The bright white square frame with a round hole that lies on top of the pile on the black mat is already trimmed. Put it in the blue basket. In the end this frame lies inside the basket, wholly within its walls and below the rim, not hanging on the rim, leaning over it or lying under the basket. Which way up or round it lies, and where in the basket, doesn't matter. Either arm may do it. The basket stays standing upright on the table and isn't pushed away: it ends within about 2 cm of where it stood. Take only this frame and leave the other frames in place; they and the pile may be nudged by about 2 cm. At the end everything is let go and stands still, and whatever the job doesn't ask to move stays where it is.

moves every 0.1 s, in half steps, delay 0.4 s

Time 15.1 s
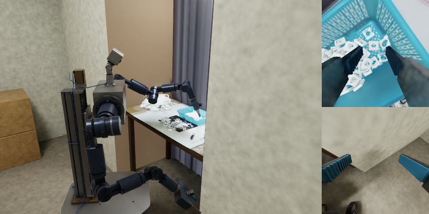C520 R554743516571570504505500400092e434697488 L586696739540591507503507400043e488643737 E500536

hold
hold
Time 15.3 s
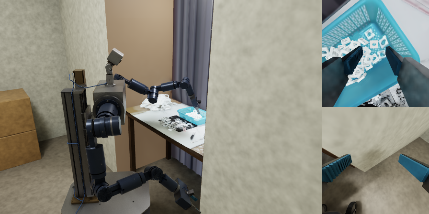C520 R554743516571570504505500400092e434697488 L584692738540591507503507400043e488642738 E500536

hold
hold
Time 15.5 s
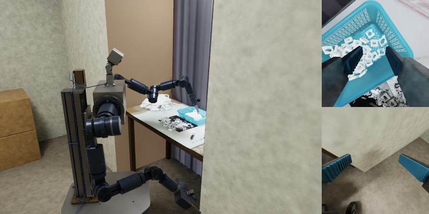C520 R554743516571570504505500400092e434697488 L582687738540591507503507400043e488642739 E500536

hold
hold
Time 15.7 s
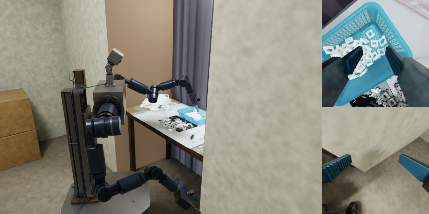C520 R554743516571570504505500400092e434697488 L582687738540591507503507400043e488642739 E500536

hold
hold
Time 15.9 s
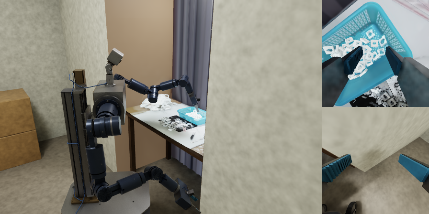C520 R554743516571570504505500400092e434697488 L582687738540591507503507400043e488642739 E500536

hold
hold
